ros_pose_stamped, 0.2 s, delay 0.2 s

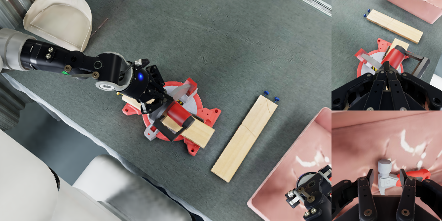R 437 -447 72, 26 -15 -95, 92 -27 29, 49. L 395 -12 200, 30 -55 -78, -88 -48 0, 0. Camera 138 -179 1102, 24 16 -96, 56 -83 0
right_pose: {position: {x: 0.4369, y: -0.4474, z: 0.0722}, orientation: {x: 0.795, y: 0.588, z: 0.058, w: 0.139}}
right_gripper: {position: 0.0493}
left_pose: {position: {x: 0.3953, y: -0.0119, z: 0.1997}, orientation: {x: 0.811, y: -0.481, z: 0.285, w: 0.171}}
left_gripper: {position: 0.0000}

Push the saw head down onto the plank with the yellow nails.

right_pose: {position: {x: 0.4367, y: -0.4498, z: 0.0694}, orientation: {x: 0.795, y: 0.588, z: 0.057, w: 0.139}}
right_gripper: {position: 0.0486}
left_pose: {position: {x: 0.3877, y: -0.0088, z: 0.1871}, orientation: {x: 0.814, y: -0.480, z: 0.281, w: 0.168}}
